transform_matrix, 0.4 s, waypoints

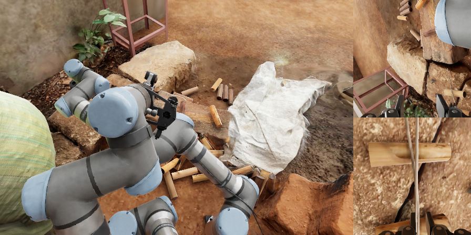R 642 395 210, 24 -11 -97, 95 -16 25, 17. L 316 91 628, 73 -10 -68, -59 40 -70, 46. Camera -103 31 1100, 57 -4 -82, -3 -100 3
right matrix: 0.180 0.954 0.238 0.642 0.982 -0.159 -0.106 0.395 -0.063 0.253 -0.965 0.210; gripper: 0.017
left matrix: -0.340 -0.592 0.731 0.316 -0.910 0.405 -0.095 0.091 -0.239 -0.697 -0.676 0.628; gripper: 0.046

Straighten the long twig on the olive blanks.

right matrix: 0.218 0.976 -0.007 0.613 0.976 -0.219 -0.016 0.274 -0.017 -0.004 -1.000 0.215; gripper: 0.016
left matrix: -0.340 -0.591 0.731 0.316 -0.909 0.405 -0.095 0.091 -0.240 -0.698 -0.675 0.628; gripper: 0.047
